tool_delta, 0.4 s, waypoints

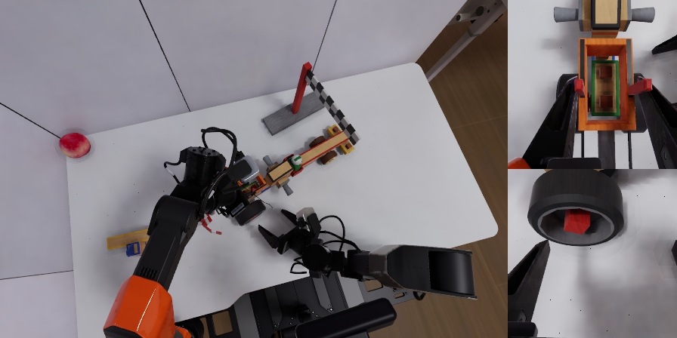R 50 771 77, -69 40 60, 71 52 48, 93. L -19 650 148, 53 78 34, 56 -1 -83, 45. Camera 823, 0 96 28, 100 0 0

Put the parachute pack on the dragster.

R500500500500500500501 L499501500500501500483
